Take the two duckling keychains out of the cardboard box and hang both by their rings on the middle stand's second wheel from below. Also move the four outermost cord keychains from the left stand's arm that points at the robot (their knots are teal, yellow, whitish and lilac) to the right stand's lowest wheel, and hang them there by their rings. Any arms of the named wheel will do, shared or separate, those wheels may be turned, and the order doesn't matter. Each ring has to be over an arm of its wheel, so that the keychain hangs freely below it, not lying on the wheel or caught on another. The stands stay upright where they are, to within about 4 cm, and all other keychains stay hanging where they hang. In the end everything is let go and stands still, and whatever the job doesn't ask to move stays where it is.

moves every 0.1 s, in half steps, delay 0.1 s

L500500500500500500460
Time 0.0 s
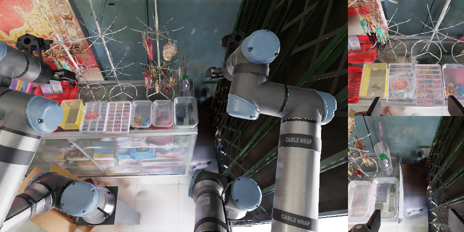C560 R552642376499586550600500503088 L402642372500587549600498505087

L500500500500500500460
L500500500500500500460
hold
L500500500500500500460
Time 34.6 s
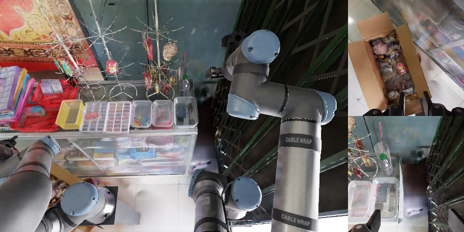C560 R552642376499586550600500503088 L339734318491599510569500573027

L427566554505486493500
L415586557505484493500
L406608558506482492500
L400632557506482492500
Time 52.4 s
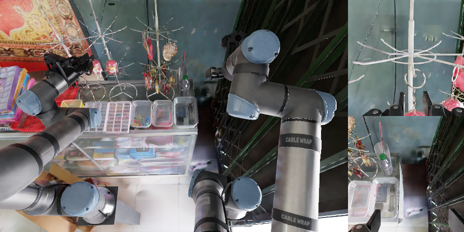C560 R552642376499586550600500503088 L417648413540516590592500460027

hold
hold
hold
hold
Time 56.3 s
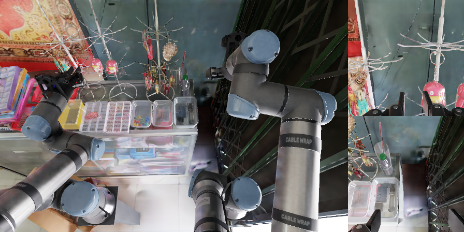C560 R552642376499586550600500503088 L404650397507516598600500493027

L431516560515478500500
L407526571520474500500
L389538572522470500500
L381548565523470501500
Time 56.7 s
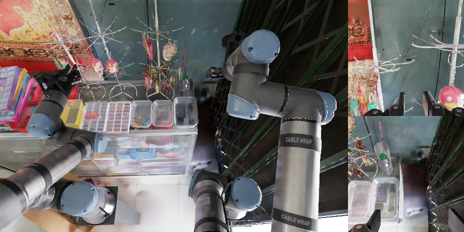C560 R552642376499586550600500503088 L396652404498510600600500502028

L387552552521472502500
L409546535516478503500
L437534521510484502500
L462520512506490501500
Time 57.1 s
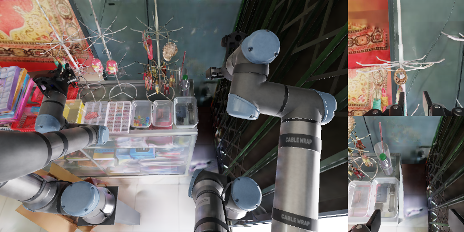C560 R552642376499586550600500503088 L383658410487502599599500513028

L480510507504494502500
L490504504
L495502502
hold
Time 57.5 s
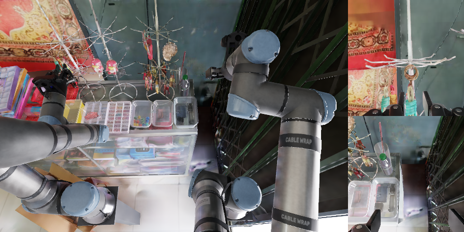C560 R552642376499586550600500503088 L381659411485500599599500515028

hold
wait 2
L498498514
L496498524
L495498533
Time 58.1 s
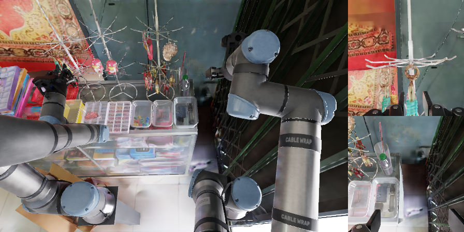C560 R552642376499586550600500503088 L380659411485500599599500515028

L495498537
L495498537
L496500535
L497500532
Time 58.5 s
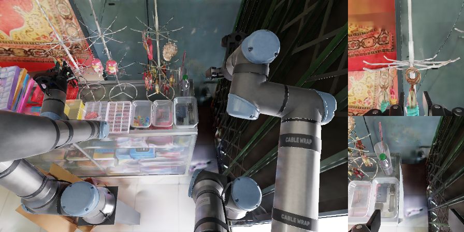C560 R552642376499586550600500503088 L380659416485500599599500515028

L498500525
L499500523
L498500521
L498500521
